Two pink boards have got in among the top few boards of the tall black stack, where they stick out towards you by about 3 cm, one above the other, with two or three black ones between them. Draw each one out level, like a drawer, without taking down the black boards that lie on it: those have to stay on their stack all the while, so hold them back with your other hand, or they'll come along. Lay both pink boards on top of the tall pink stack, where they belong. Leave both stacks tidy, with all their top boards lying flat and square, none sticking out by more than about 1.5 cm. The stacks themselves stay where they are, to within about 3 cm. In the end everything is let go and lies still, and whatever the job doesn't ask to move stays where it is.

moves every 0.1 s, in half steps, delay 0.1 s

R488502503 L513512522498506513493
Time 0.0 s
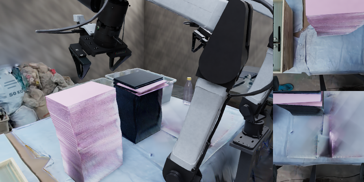C520 R565539483466587535569499572098 L470539389468588535571498571098

R475506506 L528524546497514525493
R476506507 L530520538496512524500
R471504510502504503500 L531514532496508528493
R468504512502504503500 L528516539497508537493
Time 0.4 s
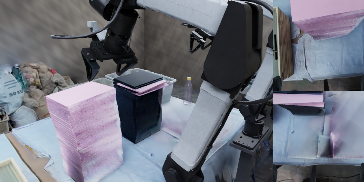C520 R562540483466588534569498573098 L474543397464585537577505563090

R472504508 L525516529497506530500
R471508510 L521518527495504531493
R467506511502504503500 L520516537497506537493
R471504510502504503500 L520512530495504531500
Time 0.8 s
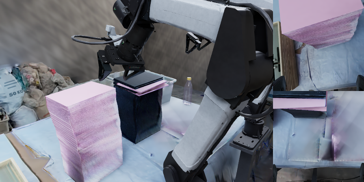C520 R559541484465587534569499573098 L479547404455580540580517557082

R472506508 L519514528495504534493
R468506510502504503500 L518514538499506540493
R471504510 L518512529499504533500
R470506509 L517514527496504535493
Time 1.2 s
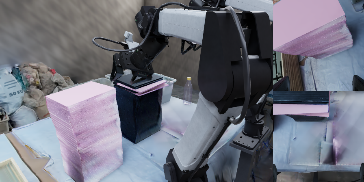C520 R553542486464586536569499573098 L486553414446572543582533548073

R467506511501504502500 L518510538498506539493
R470504509 L516510530496506533500
R470502511502506503500 L515518533493506535493
R465498512503506505500 L520522544492510540493
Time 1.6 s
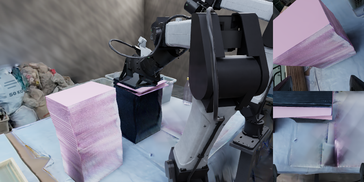C520 R549544487465587535569499572098 L490556421438562548578545543065

R470498511503504505500 L519520535490508534500
R470498511503504505500 L520526532487510536493
R465496512504504507500 L521520543492512540493
R468496510503504505500 L519518535491510536500
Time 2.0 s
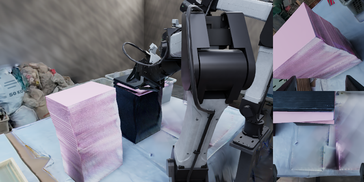C520 R546545488465586536570499572098 L495560428433554551574556538056

R467498511502504503500 L521526534485510537493
R463496513503504505500 L524522544489512539493
R465488512506504506500 L525520537489510535500
R465484512507504508500 L523528535483510538493
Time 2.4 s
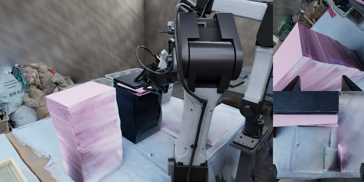C520 R542548489465587535570499571098 L500563438430542557566568532047

R462480514508504509500 L527524544487512541493
R464480515508504509500 L525524537487512536500
R463482516505504509500 L527532537481512537494
R461482517505504509500 L531530547483512541494
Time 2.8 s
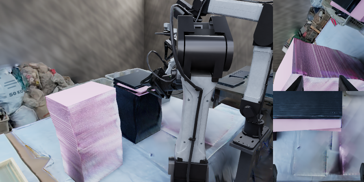C520 R538549489465586536570499571098 L505568447428531562556578526041

R463480516508502509500 L528528542482512536500
R462480514508502509500 L529534541479512539488
R461480512508502509500 L532528549483514541488
R462480511505504509500 L531528544482512536495
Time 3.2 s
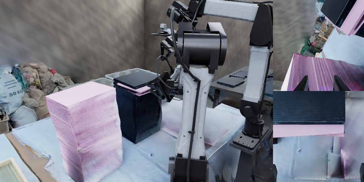C520 R533550491464586537571499571098 L510572456429519568543588521027

R463484513505504509500 L535532549479514539500
R460482515505504509500 L537520562486514539500
R462480514508504509500 L537514562489514535500
R461480512508504509500 L541514568487516536492
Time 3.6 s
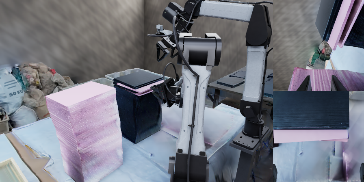C520 R529551492464585537571499570098 L515579464431510571528595514024

R462480514507504508500 L545508574491518536492
R462480514505504509500 L546508575493520535500
R471480513505504509500 L537506553491516527500
R473480509505502509500 L534502545492514521500
